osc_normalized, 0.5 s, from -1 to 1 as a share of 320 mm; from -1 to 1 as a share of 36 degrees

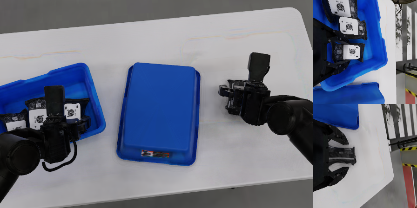R 552 -321 22, 52 -13 -85, -25 -97 0, 89. L 501 204 27, 50 0 -86, -1 -100 0, 64. Camera 146 -15 1016, 36 -4 -93, -10 -100 0

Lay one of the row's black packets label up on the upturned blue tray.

[-0.064, 0.018, 0.168, -0.001, 0.004, 0.000, -0.74, 0.006, -0.029, 0.207, 0.003, -0.002, 0.000, 0.55]
